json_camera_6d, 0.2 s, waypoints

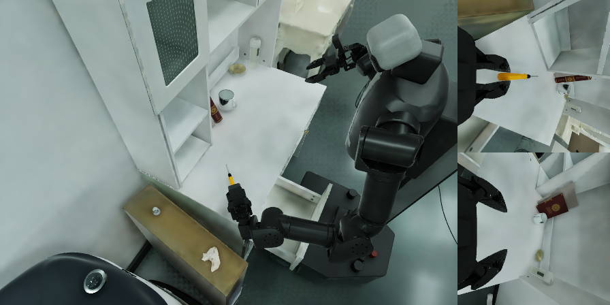R 373 -381 1366, -79 19 58, 24 -78 58, 92. L 26 163 1172, -13 -36 92, 96 -28 3, 20. Camera 1118, 0 -57 -82
{"right": {"position": [0.373, -0.381, 1.366], "rotation": [-0.562, -0.600, -0.570, 0.242, -0.778, 0.580], "gripper": 0.092}, "left": {"position": [0.026, 0.163, 1.172], "rotation": [-0.252, -0.890, -0.380, 0.959, -0.283, 0.026], "gripper": 0.020}}

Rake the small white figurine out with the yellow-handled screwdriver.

{"right": {"position": [0.373, -0.381, 1.366], "rotation": [-0.562, -0.600, -0.570, 0.242, -0.778, 0.580], "gripper": 0.092}, "left": {"position": [-0.002, 0.169, 1.159], "rotation": [-0.464, -0.777, -0.426, 0.844, -0.533, 0.054], "gripper": 0.000}}
